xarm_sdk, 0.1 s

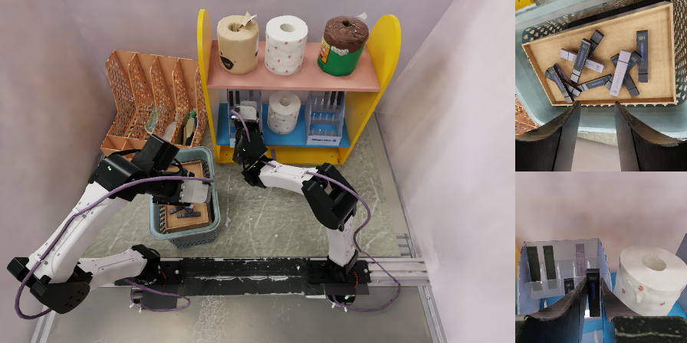R 450 -23 282, 96 -15 22, -17 -98 9, 13. L 175 190 242, 27 -36 -90, -94 10 -32, 35. Camera -178 -8 951, 51 -3 -86, -1 -100 3
right.set_servo_cartesian([450.3, -23.2, 282.0, 21.6, -76.6, 148.9])
right.set_gripper_position(118)
left.set_servo_cartesian([174.6, 190.5, 242.4, -160.3, -18.0, -102.7])
left.set_gripper_position(328)

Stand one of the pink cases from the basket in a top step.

right.set_servo_cartesian([451.6, -24.4, 280.3, 25.6, -76.8, 144.4])
right.set_gripper_position(0)
left.set_servo_cartesian([169.0, 199.1, 241.5, -162.2, -12.7, -106.8])
left.set_gripper_position(331)
